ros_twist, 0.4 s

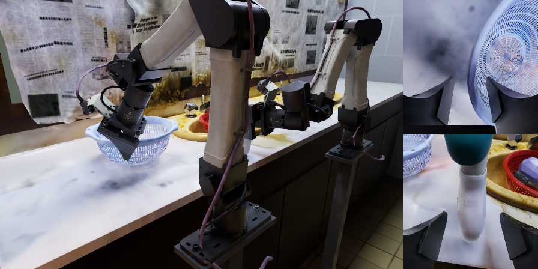R 228 -18 97, 99 11 -11, 11 -99 4, 87. L 348 327 84, 51 19 -84, 69 -68 26, 53. Camera -296 663 367, 69 -65 -33, -69 -73 0

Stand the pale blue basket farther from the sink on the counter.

right_twist: {linear: {x: 0.059, y: 0.015, z: -0.026}, angular: {x: 0.02, y: -0.01, z: -0.01}}
right_gripper: {position: 0.087}
left_twist: {linear: {x: -0.001, y: 0.000, z: 0.002}, angular: {x: 0.00, y: 0.00, z: 0.01}}
left_gripper: {position: 0.053}
